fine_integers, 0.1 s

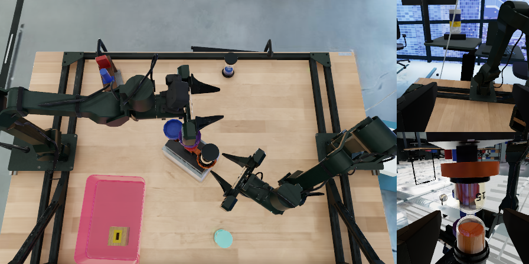R -75 -64 177, 57 82 3, -82 57 0, 54. L 47 -50 312, 9 -99 -9, -100 -10 0, 67. Camera -226 -8 932, 31 0 -95, 0 -100 -1
-7461,-6370,17690,-7401,14098,7552,5401,4714,-4986,31158,13514,-12300,12308,6715

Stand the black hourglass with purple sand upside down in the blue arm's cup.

-7470,-6359,17694,-7395,14100,7559,5506,9456,-8889,31791,13102,-11239,13489,6709
